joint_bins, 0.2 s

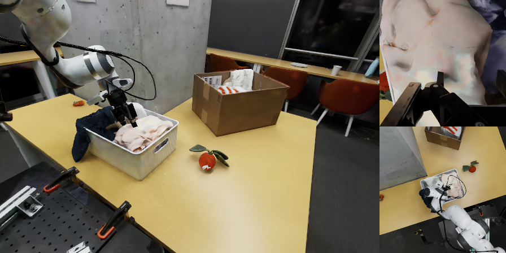R joints 16 44 7 -94 -37 120 46, 617 144 161, -1 -47 -88, 2 88 -47, 69. Camera 168 -435 621, 72 44 -54, 55 -83 6

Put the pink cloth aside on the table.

128 128 128 128 128 128 128 85
